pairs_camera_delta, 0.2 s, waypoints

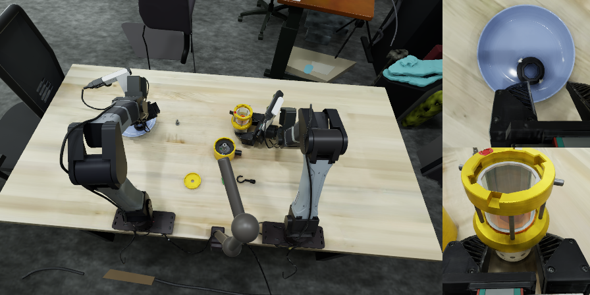R 80 -85 998, -85 -20 49, 44 -77 46, 56. L -312 -120 945, -27 -1 96, 87 -43 24, 55. Camera 846, 2 -50 -87

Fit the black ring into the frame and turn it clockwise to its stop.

R: position x=+0 y=+0 z=-1 rotation rx=+0.0 ry=-0.3 rz=-0.1 grip=-41 | L: position x=-12 y=+11 z=+5 rotation rx=-1.4 ry=-1.9 rz=-0.3 grip=-1
